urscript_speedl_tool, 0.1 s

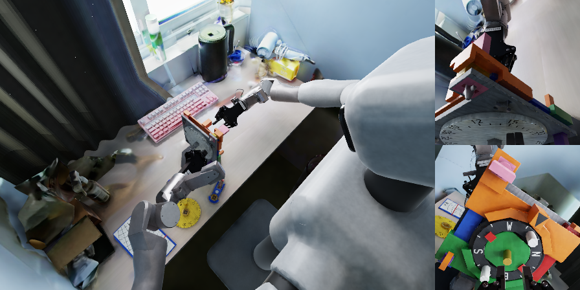R 4 655 482, -70 -2 -71, -59 -54 60, 18. L -42 640 359, 40 36 85, 54 66 -53, 0. Camera 798, 0 85 52, 100 0 0

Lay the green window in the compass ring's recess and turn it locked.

speedl(in_tool([0.000, 0.000, 0.000, 0.00, 0.00, 0.00]), a=5) # right
rq_move(189) # right
speedl(in_tool([0.013, -0.001, 0.028, 0.00, 0.00, 0.00]), a=5) # left
rq_move(255) # left
